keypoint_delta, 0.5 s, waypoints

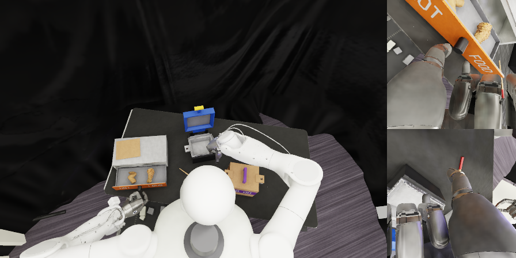R 116 1080 422, 9 95 -28, 33 -30 -90, 55, tips -47 -66 205, -45 -133 203, -23 -72 106, -6 -78 95, 15 -80 89. L -297 1176 251, -8 50 86, 100 0 9, 34, tips -46 77 199, -44 122 200, -18 76 104, 0 81 93, 21 83 87. Camera 1243, 0 88 48, 100 0 0

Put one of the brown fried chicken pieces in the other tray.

R567498468502499472491478467t500500500i500500500 L500500500504500500495500500t500501500i500499500l500500500
